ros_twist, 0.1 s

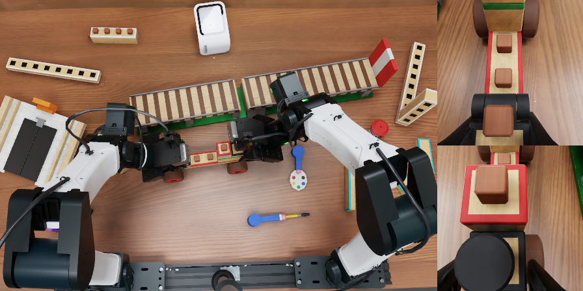R 277 -38 90, -10 65 -76, 99 10 -4, 43. L 264 110 72, 10 -70 -70, -99 -11 -3, 31. Camera 22 33 910, 31 -2 -95, -3 -100 1

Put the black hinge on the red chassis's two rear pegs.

right_twist: {linear: {x: 0.000, y: 0.000, z: 0.000}, angular: {x: 0.03, y: 0.00, z: 0.00}}
right_gripper: {position: 0.044}
left_twist: {linear: {x: 0.000, y: 0.000, z: 0.000}, angular: {x: 0.00, y: 0.00, z: 0.00}}
left_gripper: {position: 0.000}
